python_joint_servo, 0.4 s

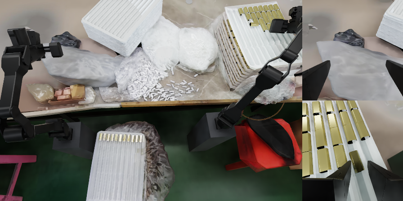R joints -44 114 120 -56 -19 -26, 405 -740 264, 66 -19 -73, -22 -97 6, 25. L joints 1 70 74 -45 0 1, 352 427 287, 76 1 -65, 0 -100 -1, 86. Camera -239 -26 989, 38 -2 -92, -7 -100 -1
right.servo_j([-0.775, 1.997, 2.094, -0.982, -0.333, -0.459])
right.gripper.move(0.025)
left.servo_j([0.014, 1.224, 1.293, -0.779, 0.003, 0.016])
left.gripper.move(0.086)

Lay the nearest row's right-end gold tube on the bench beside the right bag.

right.servo_j([-0.773, 2.010, 2.087, -0.972, -0.329, -0.460])
